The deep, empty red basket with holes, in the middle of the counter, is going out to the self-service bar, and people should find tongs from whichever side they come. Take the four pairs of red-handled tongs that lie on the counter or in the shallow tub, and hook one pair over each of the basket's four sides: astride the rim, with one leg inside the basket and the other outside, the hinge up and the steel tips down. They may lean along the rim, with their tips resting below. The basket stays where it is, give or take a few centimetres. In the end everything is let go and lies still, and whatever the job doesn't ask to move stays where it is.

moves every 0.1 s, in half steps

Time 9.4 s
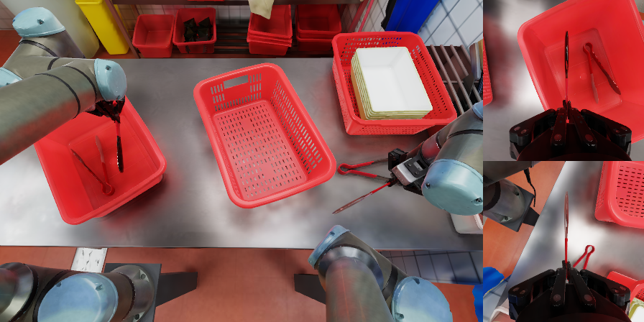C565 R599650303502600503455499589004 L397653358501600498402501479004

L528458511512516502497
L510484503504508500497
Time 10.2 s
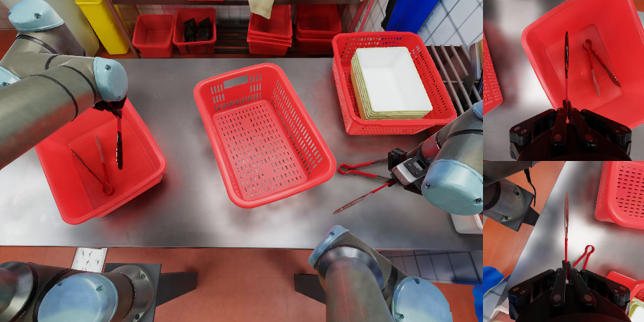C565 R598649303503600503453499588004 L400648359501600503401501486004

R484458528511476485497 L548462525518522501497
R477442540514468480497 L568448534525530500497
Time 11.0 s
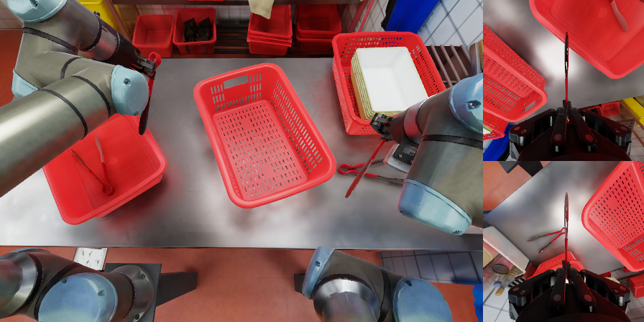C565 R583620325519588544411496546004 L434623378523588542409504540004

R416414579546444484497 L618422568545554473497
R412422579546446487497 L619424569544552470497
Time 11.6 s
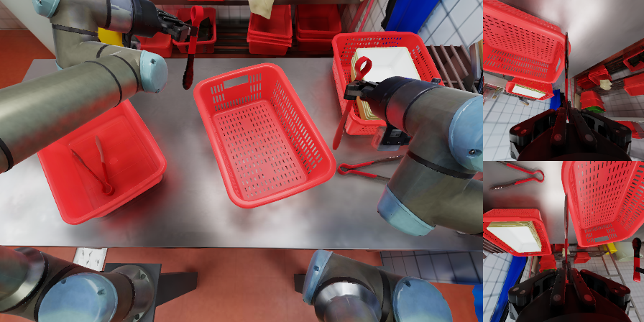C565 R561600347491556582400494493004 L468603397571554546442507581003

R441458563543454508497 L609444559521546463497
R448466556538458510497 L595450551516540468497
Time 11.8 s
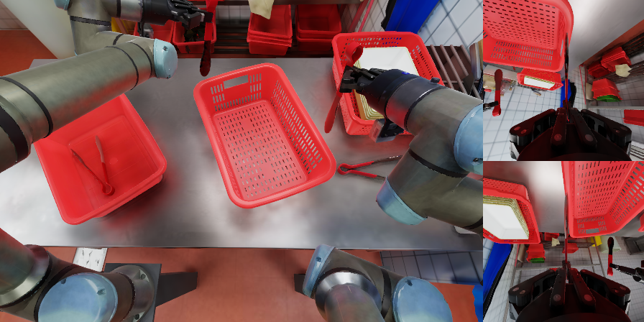C565 R556596353477544587403494478004 L478598402583542538455508589003

R467478539527470509517 L565468535508526477516
R478488527517480507517 L544478525506518485516
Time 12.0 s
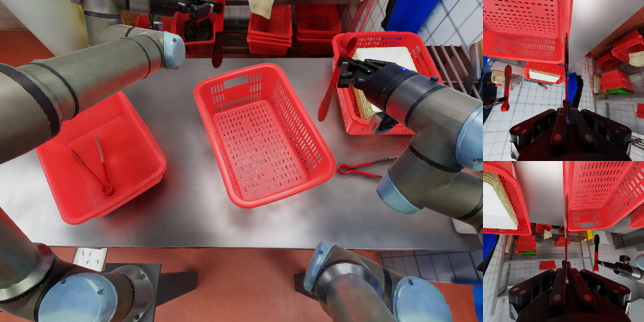C565 R553594356468535588405493468010 L484595405588535532463508593009

R490496510507492504517 L518492508501508494516
R495500504502496501505 L509496505501504498505
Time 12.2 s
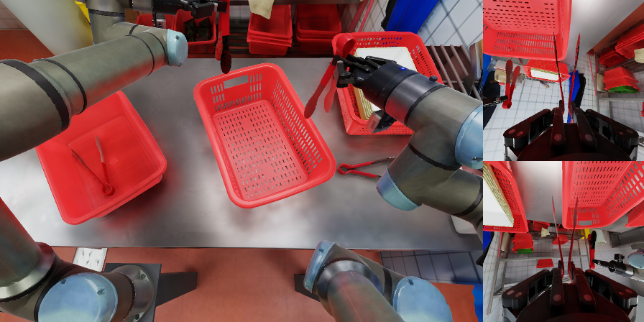C565 R552594357466534588406493466021 L485594406590533530466508594020

hold
hold
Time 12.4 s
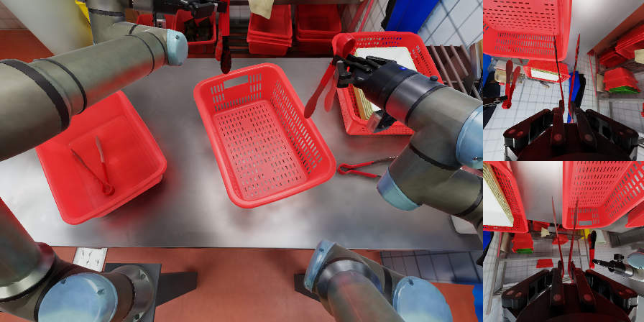C565 R552594357465534588406493466021 L485594406589534530466508594020

hold
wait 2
R496518500 L501516498
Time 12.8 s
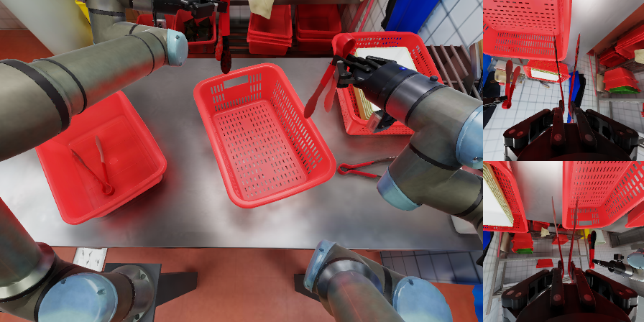C565 R552594357465534588406493465021 L485594406589534530466508594020

R494536499 L504534497
R488574500496500500500 L507574495498502503500
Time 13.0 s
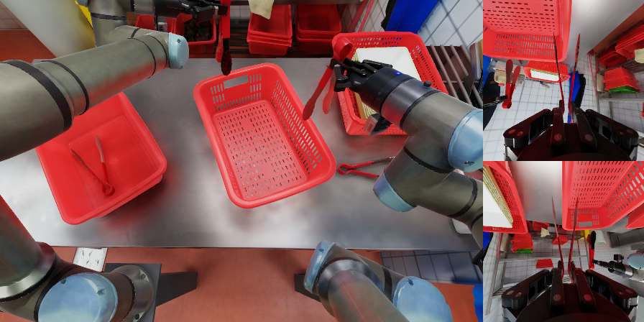C565 R551598357465533588406493465021 L486597406589533530466508594020

R485596503494500499500 L512600495497502505500
R483618506492500498500 L515622494496502507500
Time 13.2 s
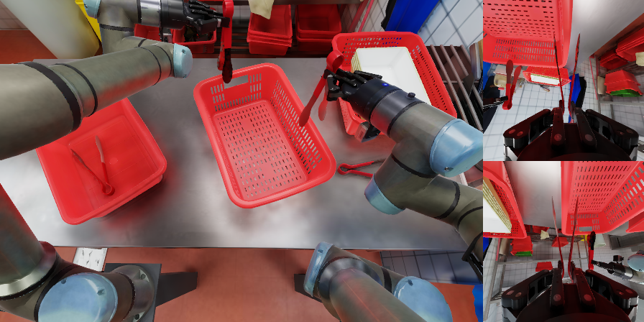C565 R550607358465535587406493465021 L487607405589535529467508594020

R484624507492500498500 L515626494498502508500
R488620509490500497500 L515624494497502510500
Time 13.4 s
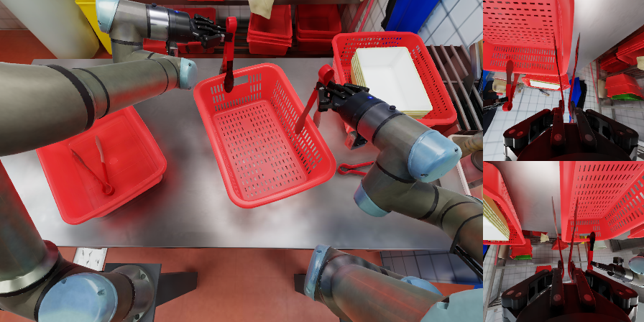C565 R549618358466538586406493466021 L488618405588538528467507594020

R489614508492500498500 L514616496498500508500
R490594506494500499500 L511596497497500505500
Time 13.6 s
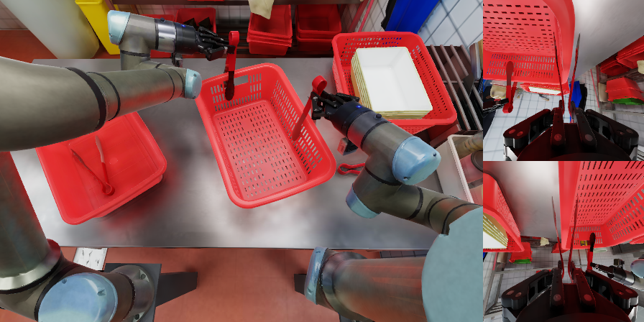C565 R548625359466540585406493466021 L489625405588540528467507594020

R492580502 L507580495
R496554500 L503556495
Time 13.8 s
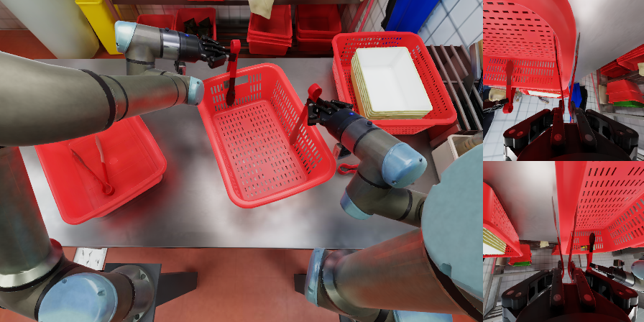C565 R547634359466541585406493466021 L490634404587541527467507594020

R497542498 L502546497
R498520499498500499529 L501524498497500501530
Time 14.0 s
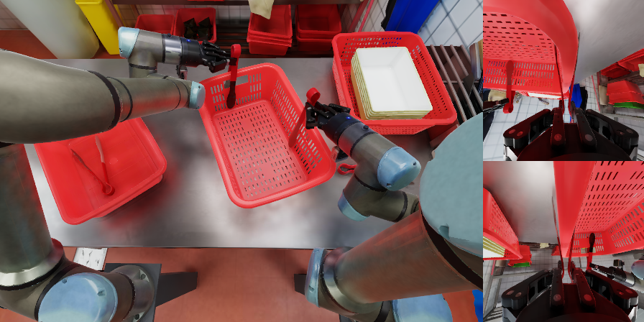C565 R547637359466541585406493466022 L490637404587541527467507594020

R498510499498500499529 L499514497497500501530
R498502499498500499527 L499506497497500501529
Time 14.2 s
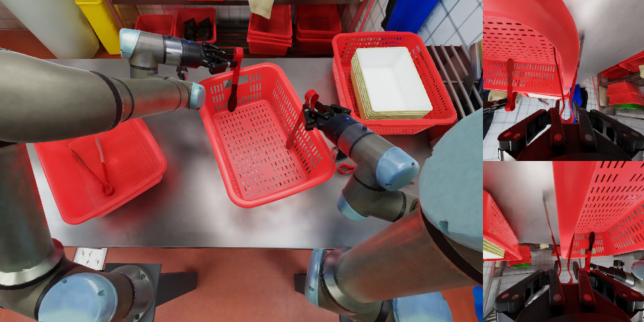C565 R547638359466541585406493466036 L490638404587541527467508594033

R498500499500500500514 L498502499500500500517
L498502499500500500506
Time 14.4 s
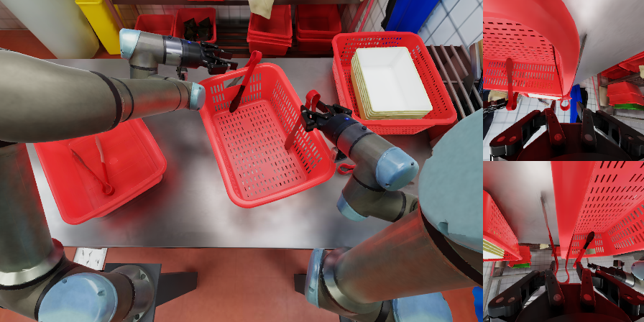C565 R546638359466541584406493466050 L490638404587541527467508594050

hold
hold
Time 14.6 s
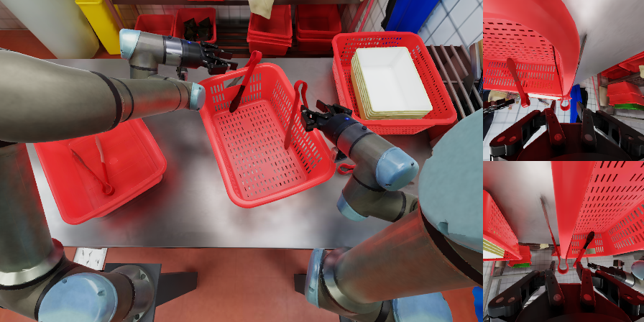C565 R546638359466541585406493466050 L490638404587541527467508594050

hold
hold
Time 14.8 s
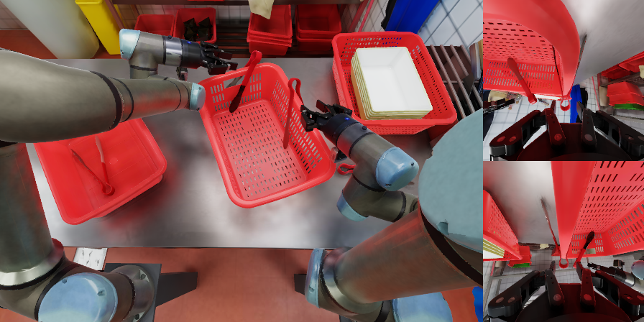C565 R546638359466541585406493466050 L490638404587541527467508594050

hold
R504494489 L487490495
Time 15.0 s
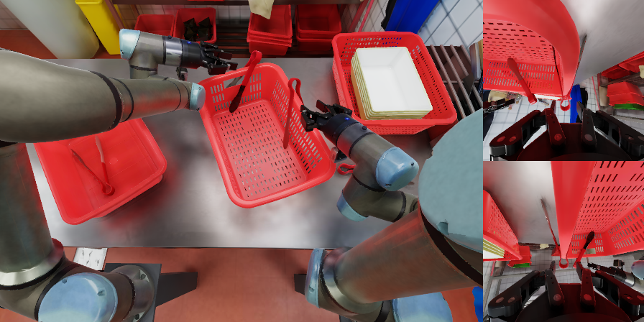C565 R546638359466541585406493466050 L490638404587541527467508594050

R510484478 L473482491
R517470457498498499500 L440472473499504506500
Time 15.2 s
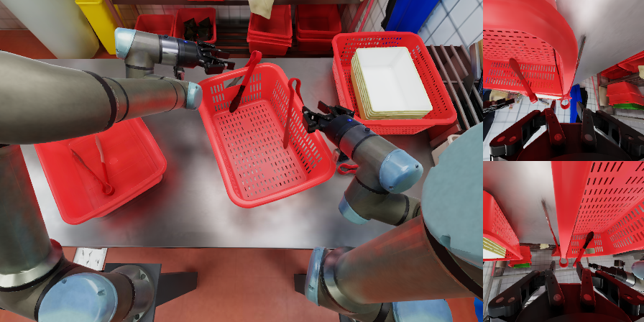C565 R548636357466542584406493466050 L487636403587542527467508594050

R521466446497496498500 L413472458497506510500
R515482460492488493500 L391496432494514522500
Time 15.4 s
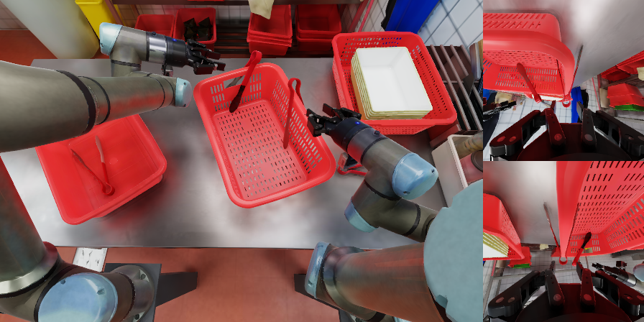C565 R550633352465543583407493464050 L478634398586546524469508595050

R506504485487482490500 L388524421492520530500
R500524504480474486500 L386542408492526539500
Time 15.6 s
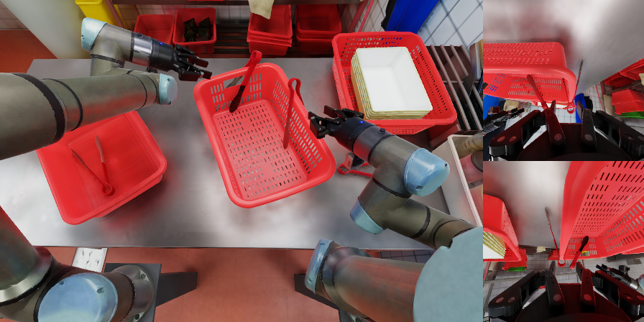C565 R550635351461549578409494459050 L468637391582555516475508597050

R501528510477472485500 L385544410494524540500
R508528511474470481500 L385544407496526539500
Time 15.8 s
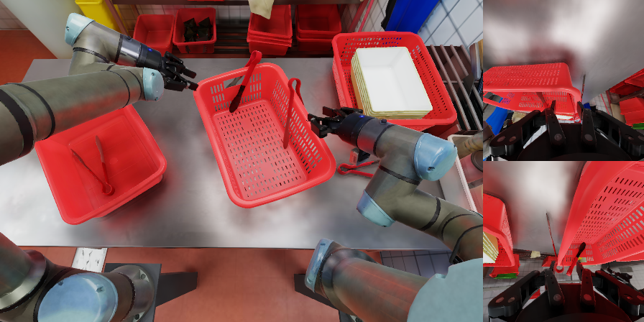C565 R550638352457557570413494451050 L457641382575565509482507598050

R511526509472468480500 L385546407498528540500
R526514503474468476500 L386542406498530540500
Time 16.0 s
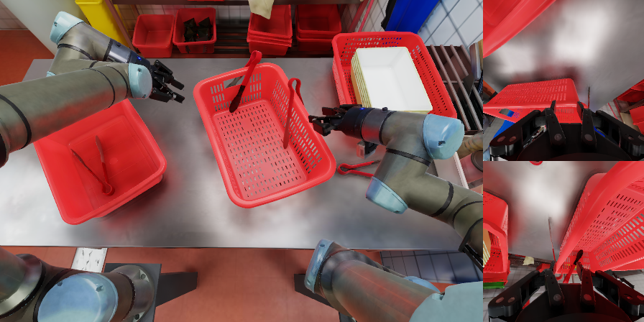C565 R551640352454566560418495443050 L447646374567574502490506599050

R536504502474468476500 L384540405500530541500
R554500489474464469500 L384534405503534539500
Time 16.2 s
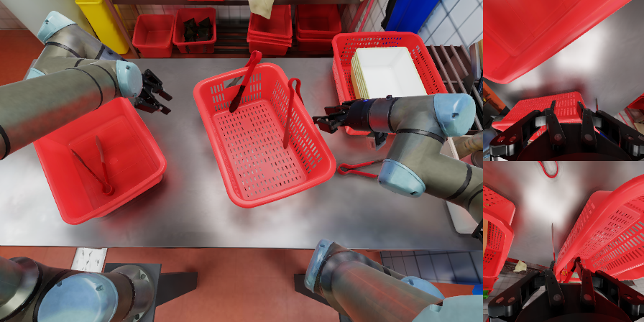C565 R555640352454574549424496435050 L436649365556582496500506600050

R563504478470460467500 L382530404506538538500
R572516462470456460500 L387520404509548537500
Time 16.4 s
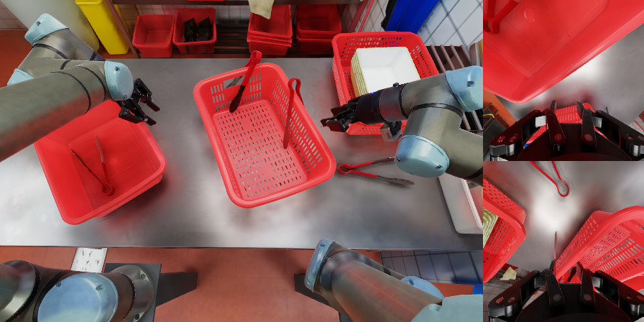C565 R559641350456581539430497428050 L428651358548587492508504600050

R571528455471454458500 L388514401510554535500
R568542449474450453500 L393512396515562538500
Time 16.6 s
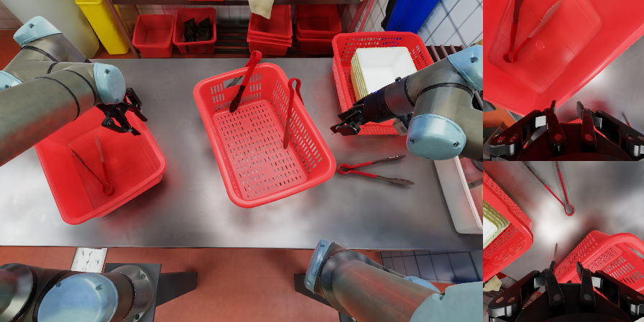C565 R568644345465591522444498417050 L415653347533594487529503596050

R566544448474450453500 L392514394519562540500
R564548447478450449500 L394516390525564542500
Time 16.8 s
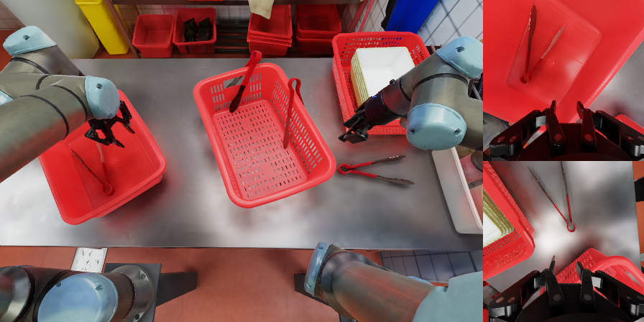C565 R572648341474596512455499411050 L408654339521597487543502590050

R564548447481450448500 L395518393529562539500
R563558446488450447500 L400522396533560535500
